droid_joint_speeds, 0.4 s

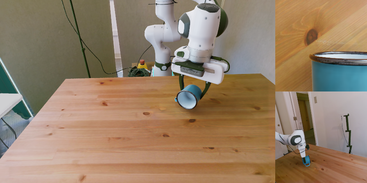R joints -13 0 18 -126 -2 127 91, 525 46 68, -2 -1 -100, -62 -78 2, 81. Camera 1097 -179 480, -83 -1 -56, 2 100 -5

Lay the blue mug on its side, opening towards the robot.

[0.01, -0.26, -0.11, -0.28, 0.07, 0.03, -0.68, 0.17]
